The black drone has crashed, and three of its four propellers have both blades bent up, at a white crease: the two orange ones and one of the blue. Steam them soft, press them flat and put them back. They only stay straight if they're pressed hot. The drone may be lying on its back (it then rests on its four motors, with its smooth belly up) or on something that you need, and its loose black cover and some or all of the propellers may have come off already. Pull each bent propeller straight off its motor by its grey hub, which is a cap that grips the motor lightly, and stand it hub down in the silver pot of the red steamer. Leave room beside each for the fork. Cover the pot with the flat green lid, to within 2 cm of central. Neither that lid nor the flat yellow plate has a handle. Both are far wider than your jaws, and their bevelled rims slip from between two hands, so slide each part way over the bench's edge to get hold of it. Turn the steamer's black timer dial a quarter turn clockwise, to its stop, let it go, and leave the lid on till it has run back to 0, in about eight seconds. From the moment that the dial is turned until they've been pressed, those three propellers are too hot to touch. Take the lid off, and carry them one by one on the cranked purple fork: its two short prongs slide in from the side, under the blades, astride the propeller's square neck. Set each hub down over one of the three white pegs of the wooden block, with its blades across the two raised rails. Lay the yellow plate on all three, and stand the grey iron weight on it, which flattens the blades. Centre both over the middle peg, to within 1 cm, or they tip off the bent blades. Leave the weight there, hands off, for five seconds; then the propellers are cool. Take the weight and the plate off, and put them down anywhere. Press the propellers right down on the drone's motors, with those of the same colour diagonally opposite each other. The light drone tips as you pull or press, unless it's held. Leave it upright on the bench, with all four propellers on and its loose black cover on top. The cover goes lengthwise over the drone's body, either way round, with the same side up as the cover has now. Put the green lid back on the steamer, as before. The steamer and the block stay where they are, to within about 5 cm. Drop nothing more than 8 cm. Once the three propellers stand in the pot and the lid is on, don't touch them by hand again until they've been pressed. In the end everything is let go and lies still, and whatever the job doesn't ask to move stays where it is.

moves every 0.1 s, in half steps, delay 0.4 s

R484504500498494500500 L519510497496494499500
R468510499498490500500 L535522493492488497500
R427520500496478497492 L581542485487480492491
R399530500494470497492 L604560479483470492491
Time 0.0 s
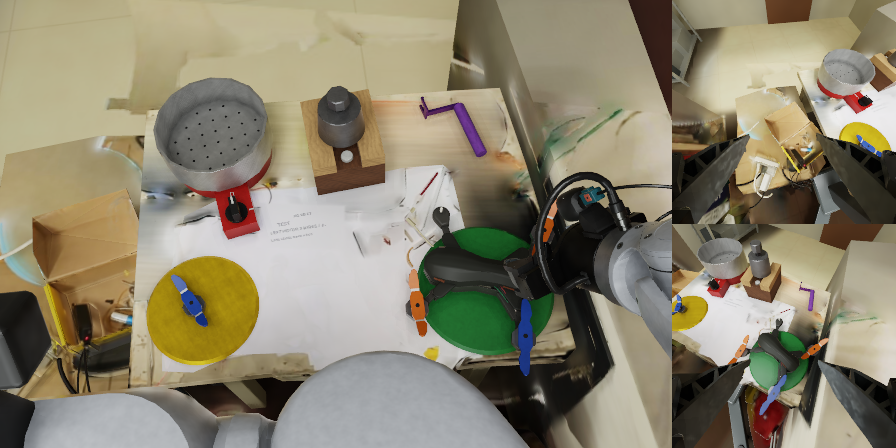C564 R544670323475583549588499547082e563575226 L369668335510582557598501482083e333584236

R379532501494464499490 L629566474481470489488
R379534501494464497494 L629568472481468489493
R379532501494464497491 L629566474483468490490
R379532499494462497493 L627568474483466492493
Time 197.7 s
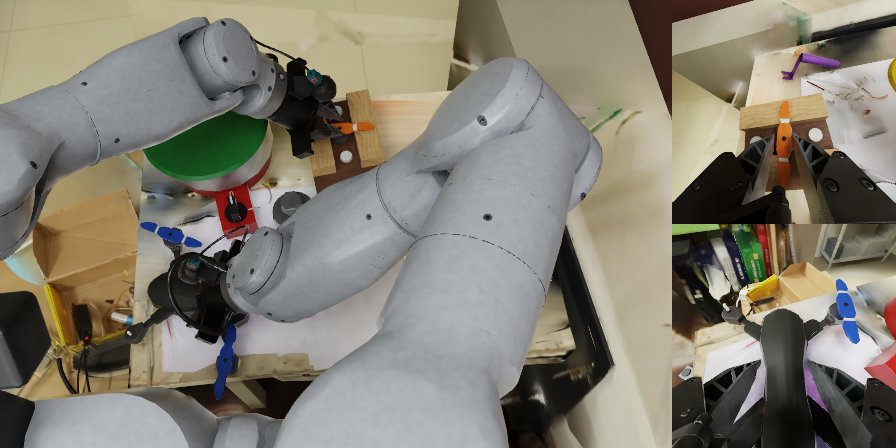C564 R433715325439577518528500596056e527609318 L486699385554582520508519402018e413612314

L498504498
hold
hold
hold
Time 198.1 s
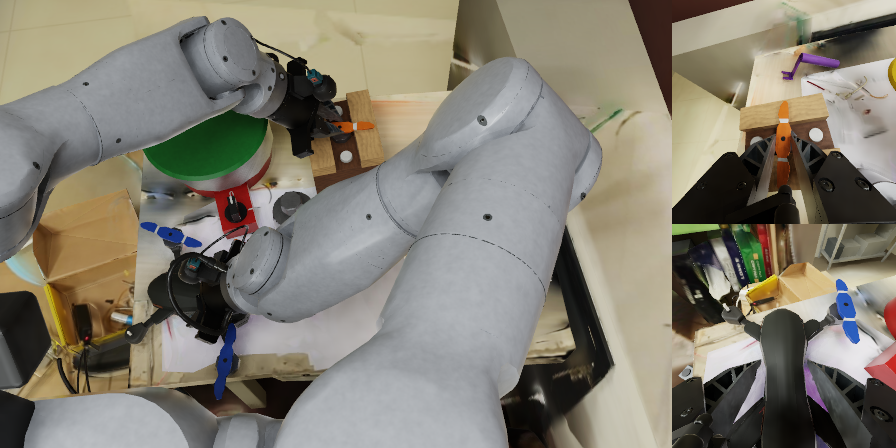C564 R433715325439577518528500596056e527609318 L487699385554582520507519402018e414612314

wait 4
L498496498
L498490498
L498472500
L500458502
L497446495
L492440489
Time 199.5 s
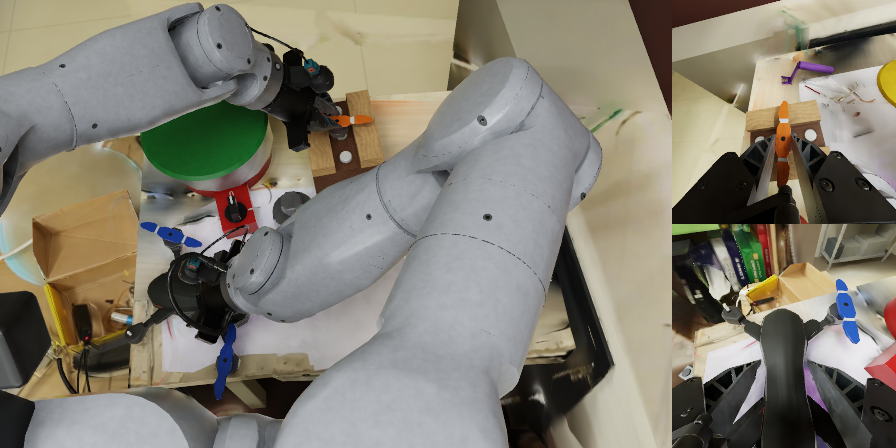C564 R433715325439577518528500596056e527609318 L485691383553583520507519402018e403605316

L380500449499498494490
L378502446499498494490
L382502447501498494490
L384504447501498494490
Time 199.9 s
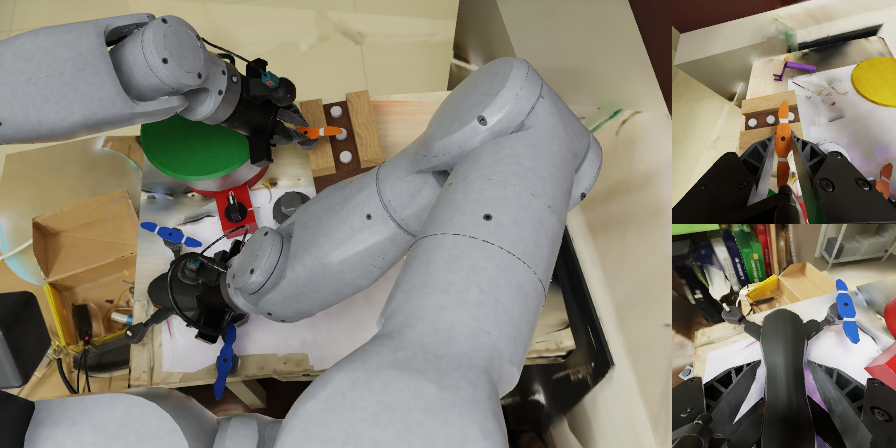C564 R433715325439577518528500596056e527609318 L467686370555581520508519402018e379597312

L387510441501498494490e404504424
L388516437499496492490e409508416
L395524426497496490490
L400532421499496492490
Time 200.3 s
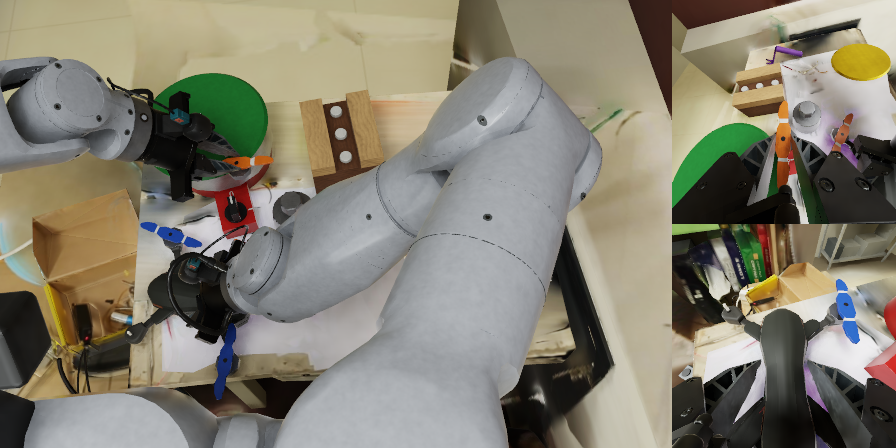C564 R433715325439577518528500596056e527609318 L443687359558578521509520402018e358595301

L416532411499496492490
L431532405497496490490
L450530398497496490490
L461530393499496494490
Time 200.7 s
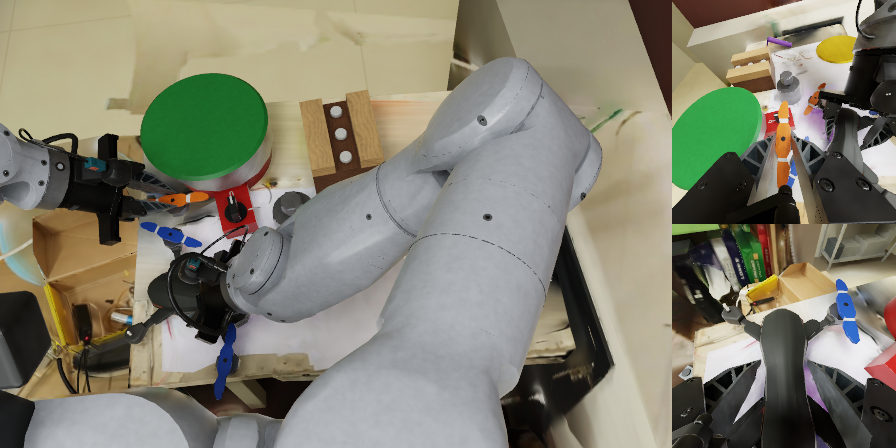C564 R433715325439577518528500596056e527609318 L423692345563575523512520403018e343595284

L474528387499498494490
L480528386497498492490
L487532421497498493490
L492536458e498514486
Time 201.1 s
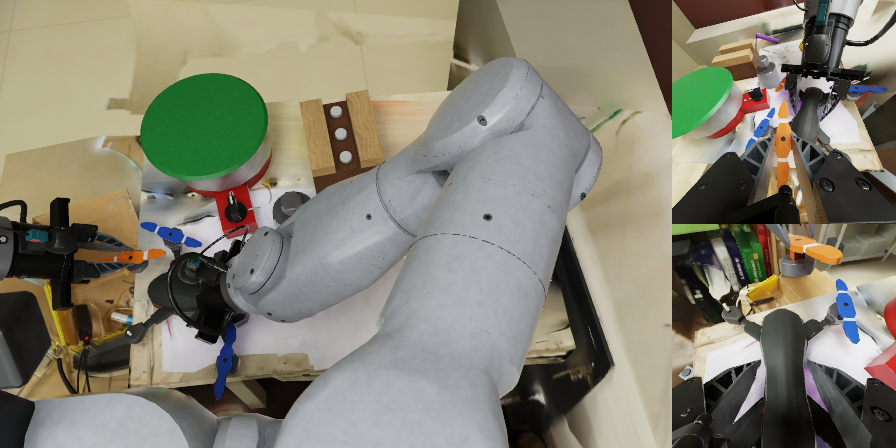C564 R433715325439577518528500596056e527609318 L414697328566571524514519403018e336597270

L496528485e501514504
L499522496
L500510502
hold
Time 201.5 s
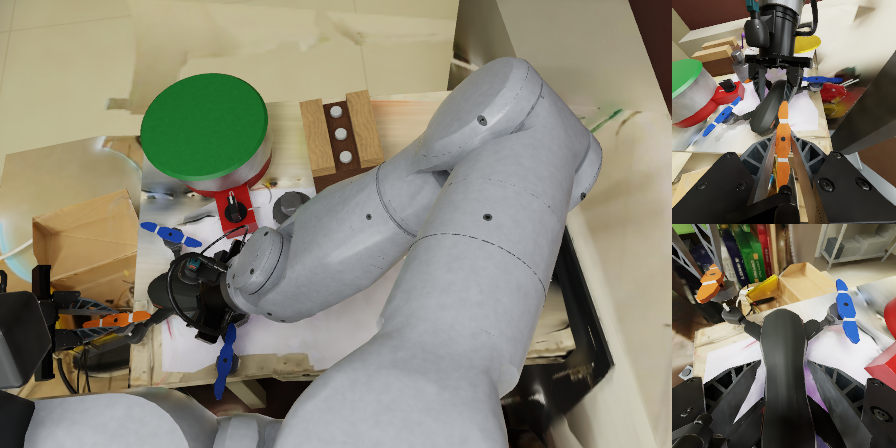C564 R433715325439577518528500596056e527609318 L411703312568569524515518403018e333598260

hold
hold
L501502504
L503504505498502500490
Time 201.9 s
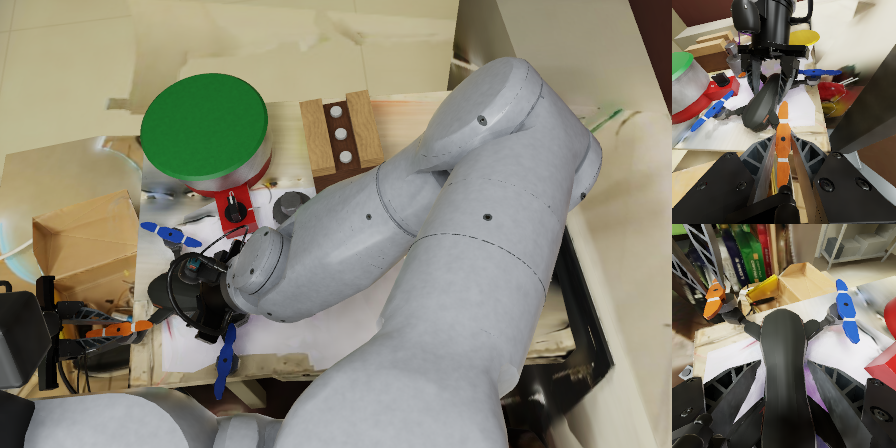C564 R433715325439577518528500596056e527609318 L411706311568569523515518403018e333600261

L503508505
L501510504
L504508503
L506504501
L506502501500500502490
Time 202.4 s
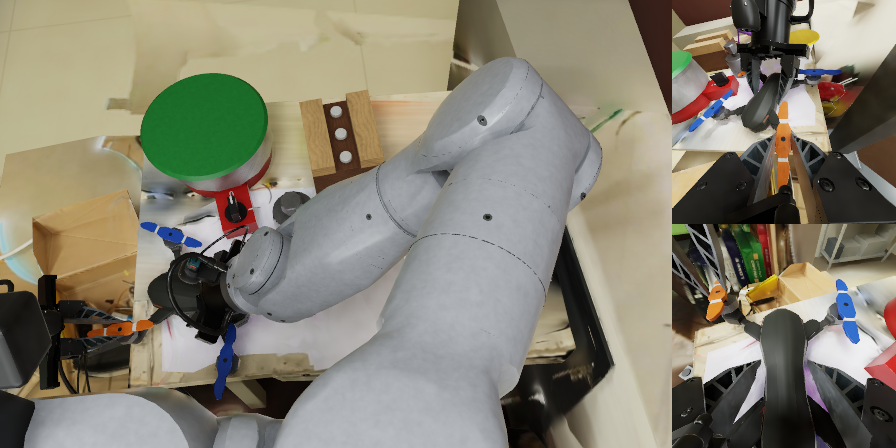C564 R433715325439577518528500596056e527609318 L411707311569569522515517403018e333600262

L508502501499500504490
L508500501501500510490
L508498503500500516490
L508498503499500518490
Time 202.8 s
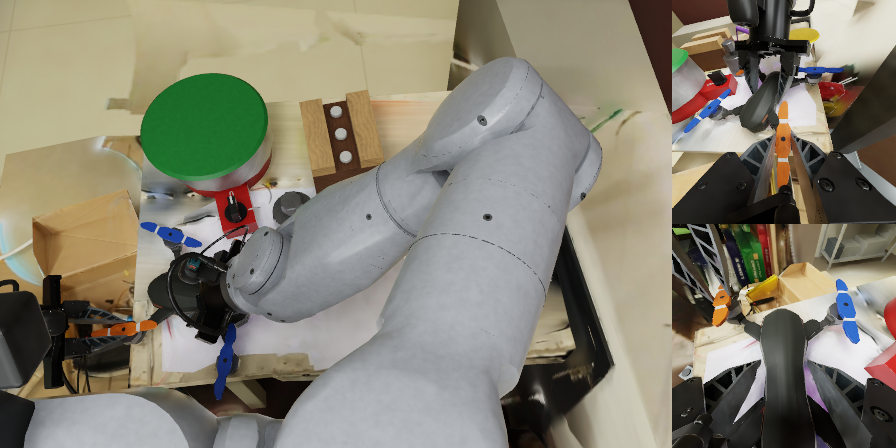C564 R433715325439577518528500596056e527609318 L412708311568570522515517402018e334601264

L508498503499500518490
L506500501500502516490
L504500501500502512490
L504504501501500508490
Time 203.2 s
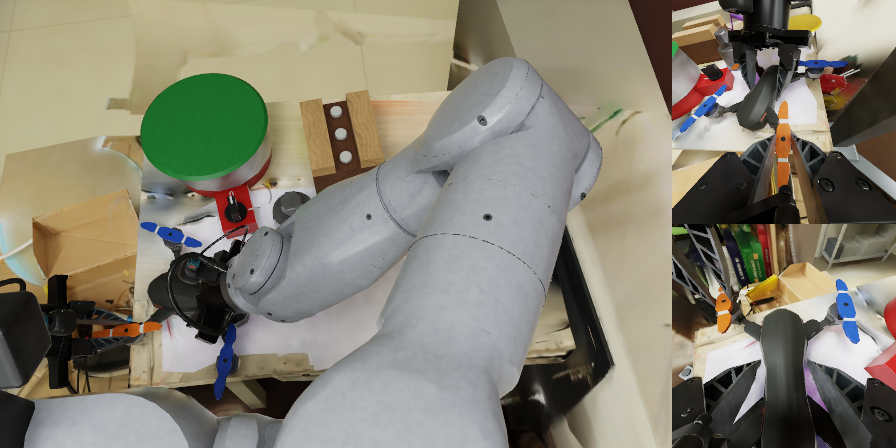C564 R433715325439577518528500596056e527609318 L413709311559578522513517402018e334600265

L502510500
L500508500
L498508498
L498506498
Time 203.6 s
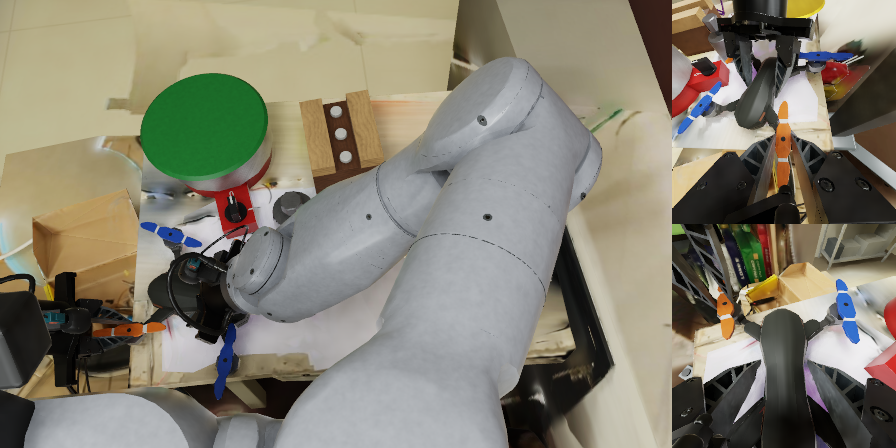C564 R433715325439577518528500596056e527609318 L413709312553582522512518402018e334600266

L498506498
L498506498
L498506498
L498506498
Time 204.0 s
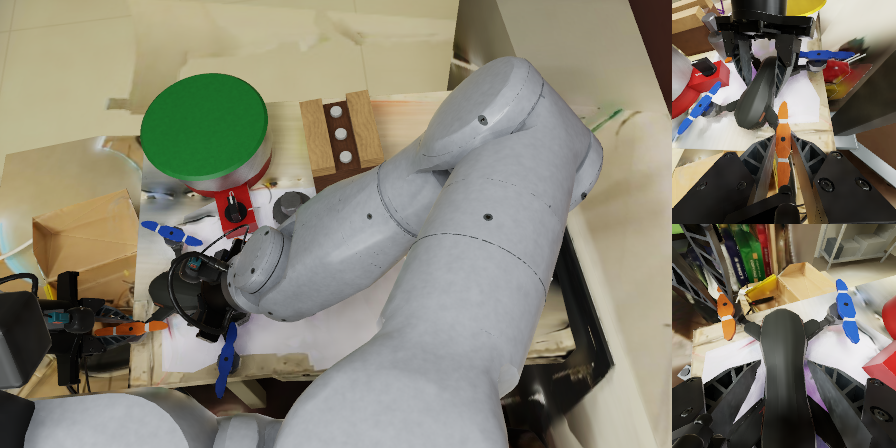C564 R433715325439577518528500596056e527609318 L414710312553582522512519402018e335600267

R499502496 L498506498
R499500496 L498504498
R499500496 L498502498
R499502496 L498500500500500502514
R498502498 L500496500500500502508
R499500496 L502492500500502500519
R499500496 L502490500500502500513
R499502496500500500514 L498470502500500500509
R499502496500500500509 L496450501
R496500497500500500516 L475436505502500498509
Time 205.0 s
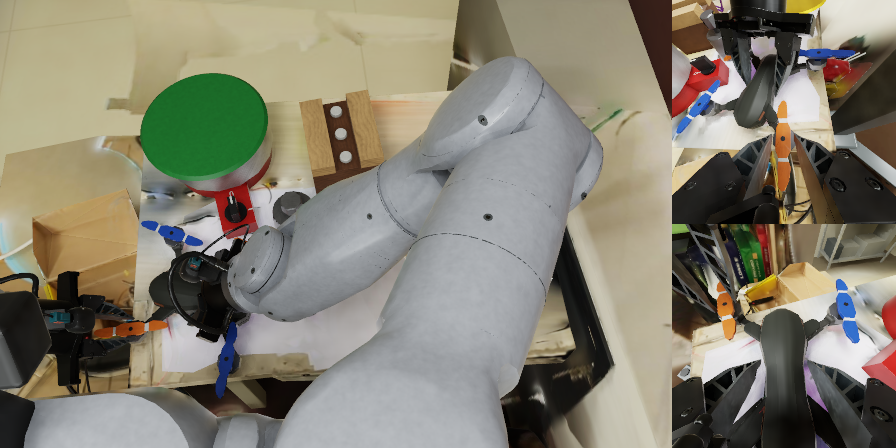C564 R433715325439577518528500596056e527609318 L413709312552582522511518402031e334600266

R494494501500500500509 L453434505502500498509
R496482501500500500506 L440434508502496500513
R500472500 L438434509504496501509
R508452503 L454448508504498499509
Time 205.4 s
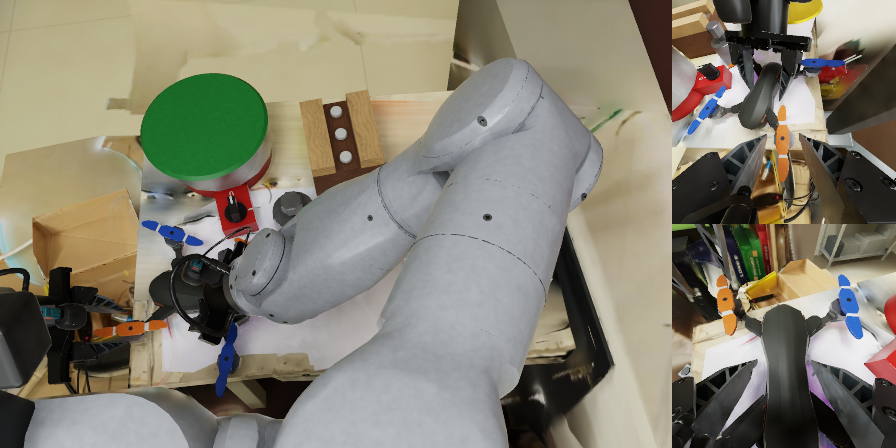C564 R434716325440578518528500596068e527609318 L412702311553583520510517402043e333597259

R514436502 L467462507504498499505
R526426500 L485480506
R537422497 L495490505
R553430493 L502496502
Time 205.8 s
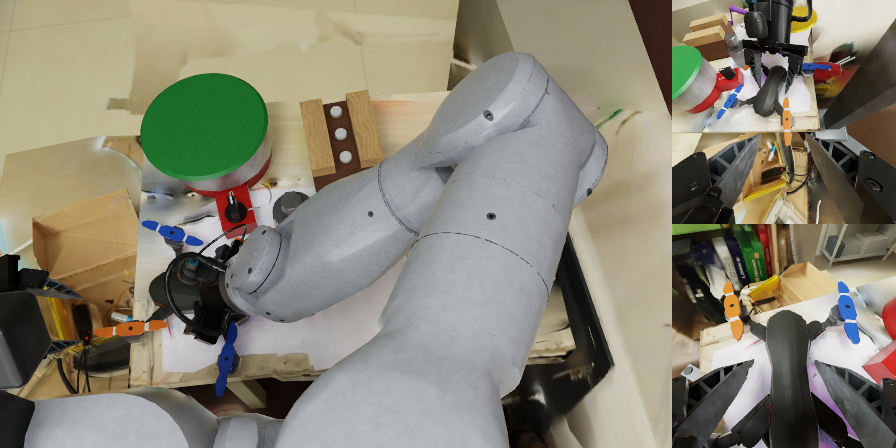C564 R434711323440578517528501596073e529606318 L400690311553583521511517402057e331596243

R560436492e578458447
R568444490e584464435
R570448490
R553462493
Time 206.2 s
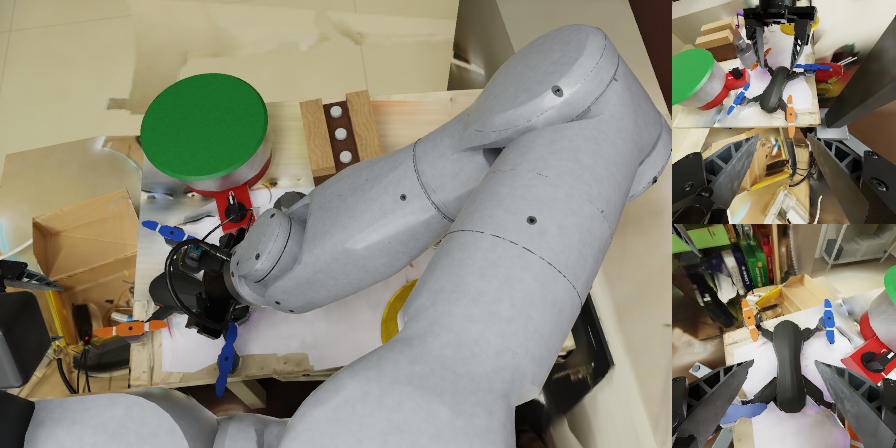C564 R440697321440578517527500596073e539597313 L398688311553582521511518402059e332596239

R536472499
R518484501
R508492503
hold
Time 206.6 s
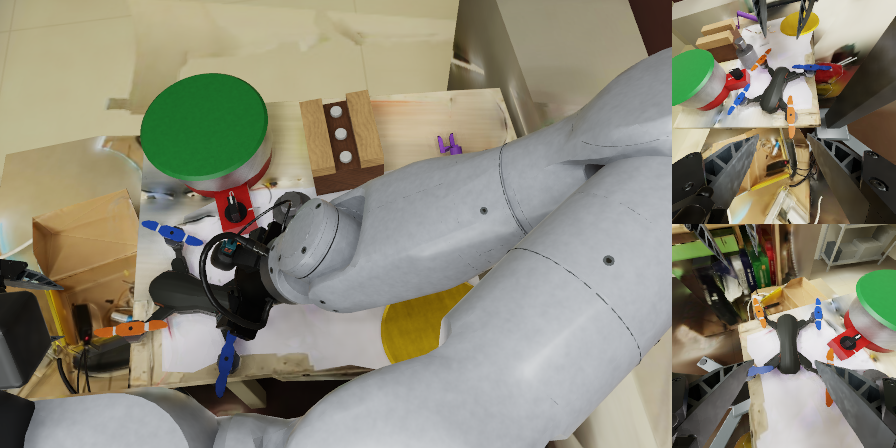C564 R453688318440578517528500596073e552590303 L398688311553582522511519402059e332596238

hold
hold
hold
hold
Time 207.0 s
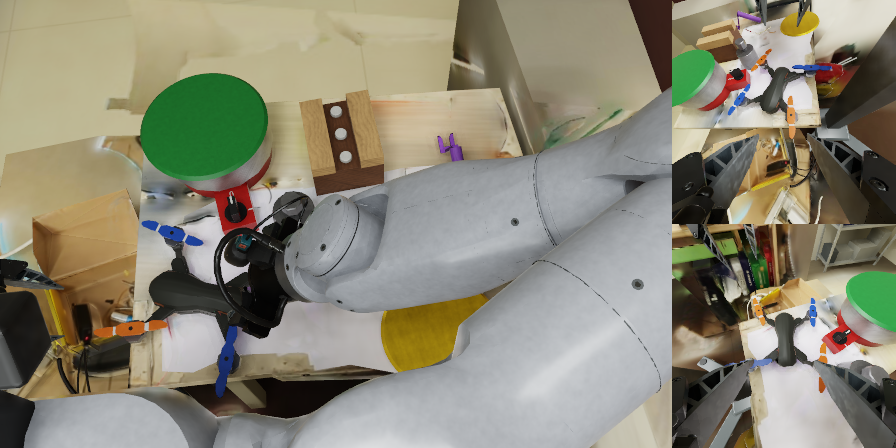C564 R455686318440578518528500596073e556588299 L398688311553582522511519402059e332596238

hold
hold
hold
hold
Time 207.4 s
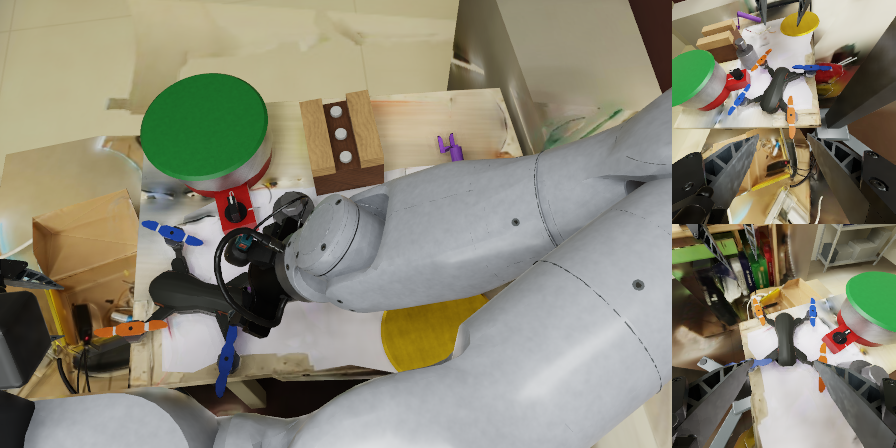C564 R455686318440578518528500596073e556588299 L398688311553582522511519402059e332596238

hold
hold
hold
hold
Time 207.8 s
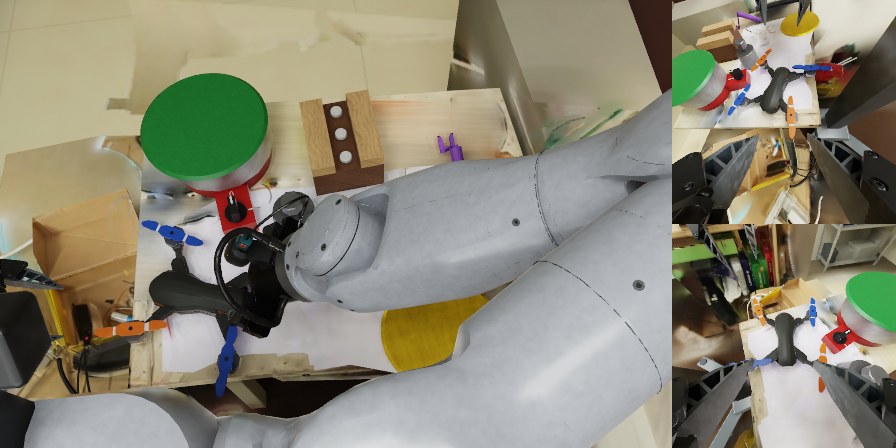C564 R455686318440578518528500596073e556588299 L398688311553582522511519402059e332596238

done
